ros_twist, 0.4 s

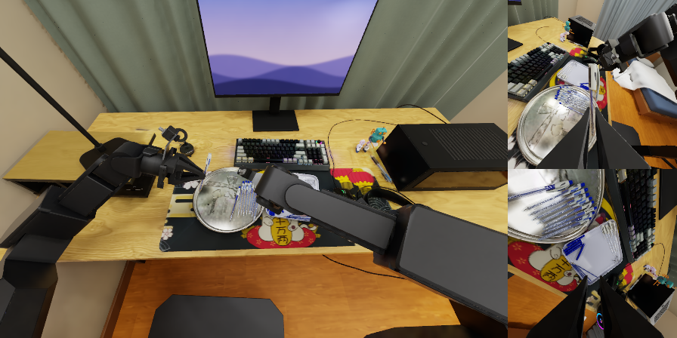R 547 -226 140, 41 -19 -89, 77 -45 45, 18. L 560 -13 197, 0 -93 -38, -92 -15 37, 7. Base. Camera 298 -162 594, 58 2 -81, 4 -100 0

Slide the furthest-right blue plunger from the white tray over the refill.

right_twist: {linear: {x: 0.005, y: -0.027, z: -0.078}, angular: {x: 0.31, y: 0.40, z: -0.53}}
right_gripper: {position: 0.019}
left_twist: {linear: {x: 0.000, y: 0.000, z: 0.000}, angular: {x: 0.00, y: 0.00, z: 0.00}}
left_gripper: {position: 0.000}
cmd_vel: {linear: {x: 0.000, y: 0.000}, angular: {z: 0.000}}
